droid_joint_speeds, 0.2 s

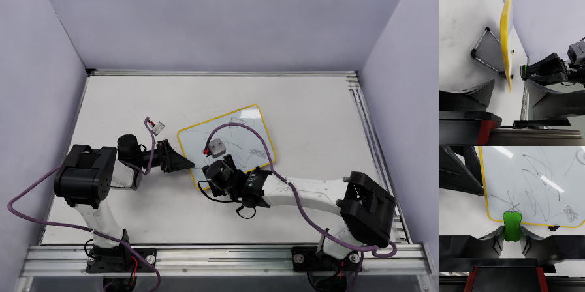R joints 64 90 55 -14 27 23, 225 12 91, 66 33 -67, 49 -87 5, 32. L joints -5 105 27 61 68 -43, 287 114 84, 27 -96 -10, -47 -22 85, 78. Camera -166 18 951, 51 -1 -86, -1 -100 0

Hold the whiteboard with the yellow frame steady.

[-0.09, 0.00, -0.01, 0.20, 0.04, -0.06, 1.00, -0.03, 0.05, 0.03, 0.04, 0.01, -0.04, 0.06]
